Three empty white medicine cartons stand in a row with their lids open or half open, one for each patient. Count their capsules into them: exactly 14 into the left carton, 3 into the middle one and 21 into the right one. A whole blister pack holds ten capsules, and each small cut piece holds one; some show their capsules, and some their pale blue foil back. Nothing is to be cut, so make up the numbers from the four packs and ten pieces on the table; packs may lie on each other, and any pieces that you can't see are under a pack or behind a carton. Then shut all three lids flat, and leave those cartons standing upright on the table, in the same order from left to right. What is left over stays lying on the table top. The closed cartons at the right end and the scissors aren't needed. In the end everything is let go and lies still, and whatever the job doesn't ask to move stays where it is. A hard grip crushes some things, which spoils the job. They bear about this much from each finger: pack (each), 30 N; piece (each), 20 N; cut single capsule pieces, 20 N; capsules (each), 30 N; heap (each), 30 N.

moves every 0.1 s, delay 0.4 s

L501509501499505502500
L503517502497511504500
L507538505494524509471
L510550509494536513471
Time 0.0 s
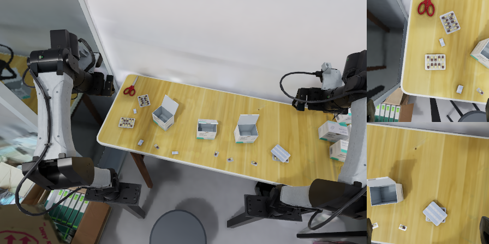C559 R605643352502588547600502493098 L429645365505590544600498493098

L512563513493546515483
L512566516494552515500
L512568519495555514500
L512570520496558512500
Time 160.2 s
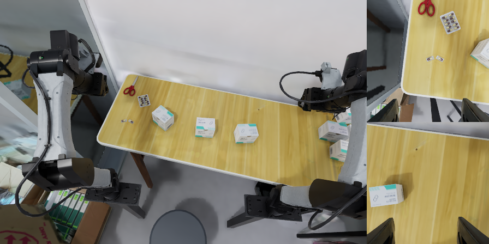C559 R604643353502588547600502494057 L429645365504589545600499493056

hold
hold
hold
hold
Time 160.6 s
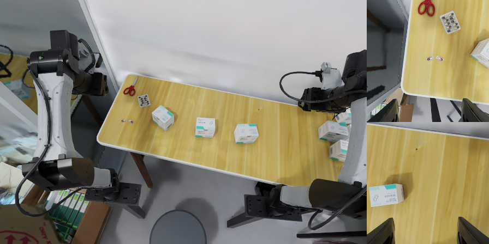C559 R604643352502588547600502494057 L429645365504589545600499493056

done
